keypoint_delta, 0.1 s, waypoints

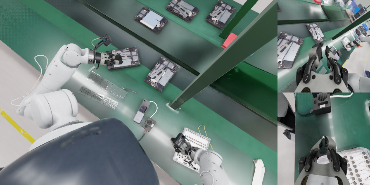R 207 973 -29, -64 64 41, 66 19 73, 7. L -101 748 397, 91 41 7, 29 -49 -82, 6. Camera 1029, 0 96 28, 100 0 0

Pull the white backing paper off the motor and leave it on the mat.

R500500500504501504497499495 L567562474505485496507491479
